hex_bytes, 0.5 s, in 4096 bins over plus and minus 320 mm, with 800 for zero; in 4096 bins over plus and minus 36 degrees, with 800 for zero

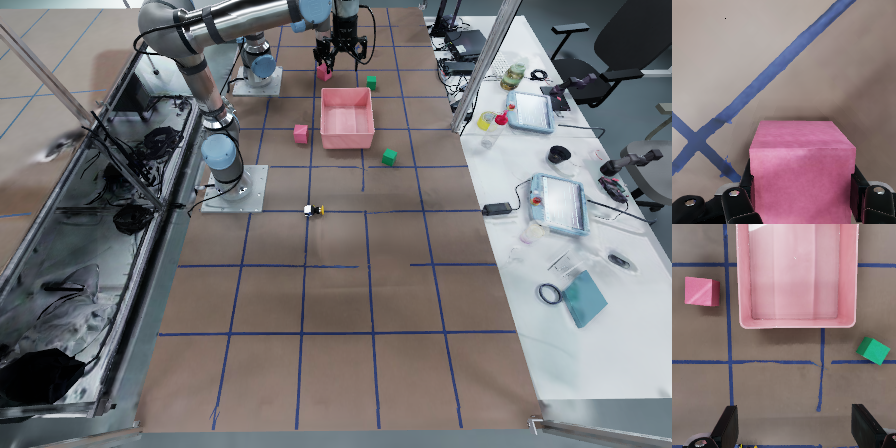R 26 594 943, 0 100 0, 100 0 1, 78. L -66 971 1535, 0 100 0, 74 0 -67, 57. Camera 1012, 0 87 49, 100 0 0

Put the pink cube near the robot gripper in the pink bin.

8008008008008008001BF7B79375D380C7F4AA5CCD
